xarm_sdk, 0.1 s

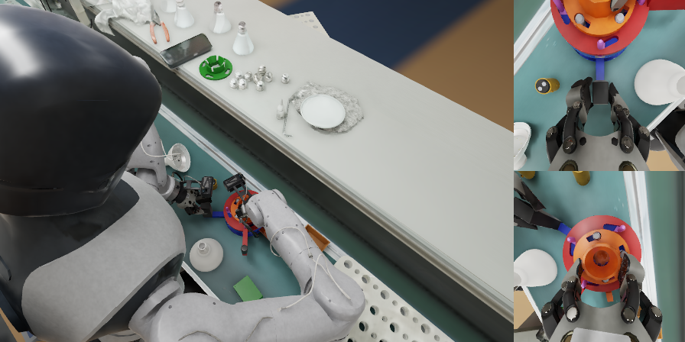R 365 -6 90, 12 48 -87, 97 -25 -1, 67. L 269 105 72, 40 -46 -79, -75 -66 1, 26. Camera 64 -334 1065, 38 35 -85, 68 -74 0
right.set_servo_cartesian([365.1, -5.8, 89.9, -179.4, -29.7, 75.3])
right.set_gripper_position(470)
left.set_servo_cartesian([269.4, 104.5, 72.1, 179.6, -37.9, -48.4])
left.set_gripper_position(184)

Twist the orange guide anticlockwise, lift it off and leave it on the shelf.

right.set_servo_cartesian([366.8, -4.4, 93.1, -179.9, -29.8, 76.5])
right.set_gripper_position(179)
left.set_servo_cartesian([269.5, 104.4, 72.1, 179.7, -37.9, -48.5])
left.set_gripper_position(0)
